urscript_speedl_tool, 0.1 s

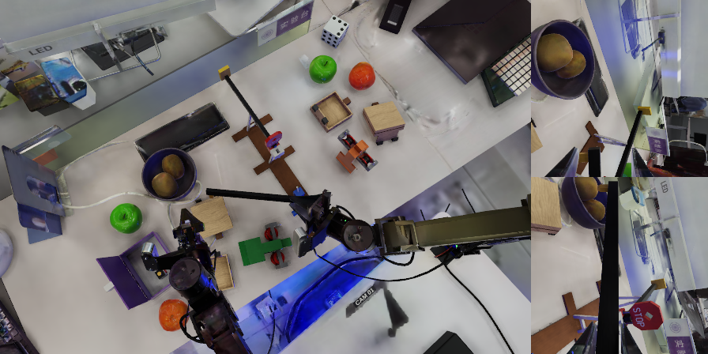R 77 867 150, -79 34 51, -3 -85 52, 14. L -165 831 106, -33 45 83, 3 -87 49, 36. Camera 1062, 1 97 23, 100 -1 0

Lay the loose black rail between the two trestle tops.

speedl(in_tool([0.000, 0.000, 0.000, 0.00, -0.02, 0.02]), a=5) # right
rq_move(255) # right
speedl(in_tool([-0.179, 0.018, -0.004, 0.00, -0.06, 0.03]), a=5) # left
rq_move(143) # left
